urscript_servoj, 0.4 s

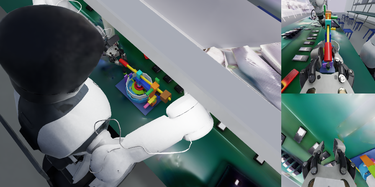R joints 41 -74 -80 -88 -151 10 -53, 413 -358 127, -14 -36 -92, -73 67 -15, 30. L joints -17 -53 72 -89 34 -19 76, 353 116 214, 0 -100 -3, -100 0 0, 23. Camera 54 -318 1131, 24 25 -94, 71 -70 0
servoj([0.7104, -1.2916, -1.3973, -1.5372, -2.6344, 0.1691, -0.9225]) # right
rq_move(191) # right
servoj([-0.3048, -0.9223, 1.2588, -1.5456, 0.5986, -0.3400, 1.3250]) # left
rq_move(206) # left

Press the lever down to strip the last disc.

servoj([-0.1826, -0.8900, 1.1414, -1.4775, 0.6499, -0.3528, 1.3351]) # left
rq_move(255) # left
